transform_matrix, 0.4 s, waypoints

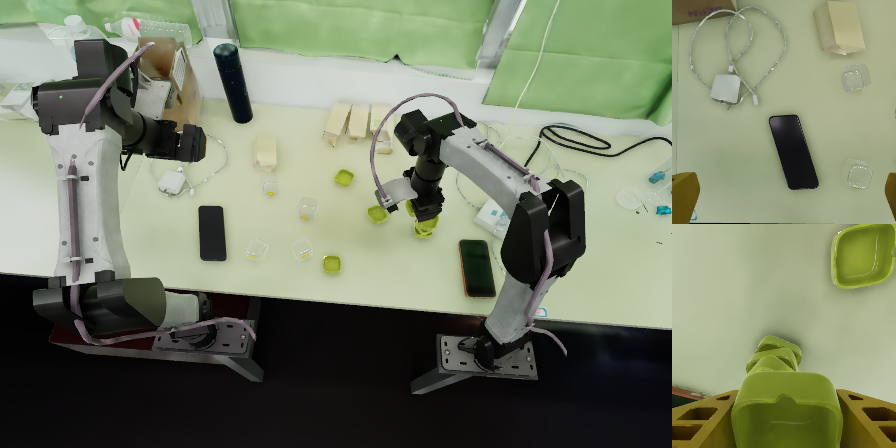R 297 -142 116, -2 -1 -100, 93 36 -2, 43. L 274 353 305, 49 0 -87, -2 -100 -1, 94. Camera -161 25 852, 48 1 -88, 7 -100 2
right matrix: -0.362 0.932 -0.022 0.297 0.932 0.362 -0.012 -0.142 -0.003 -0.024 -1.000 0.116; gripper: 0.043
left matrix: 0.873 -0.017 0.488 0.274 -0.019 -1.000 0.000 0.353 0.488 -0.010 -0.873 0.305; gripper: 0.094

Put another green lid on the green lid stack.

right matrix: -0.347 0.938 -0.014 0.299 0.938 0.347 -0.011 -0.171 -0.006 -0.017 -1.000 0.124; gripper: 0.036
left matrix: 0.872 -0.017 0.489 0.274 -0.020 -1.000 0.000 0.353 0.489 -0.010 -0.872 0.306
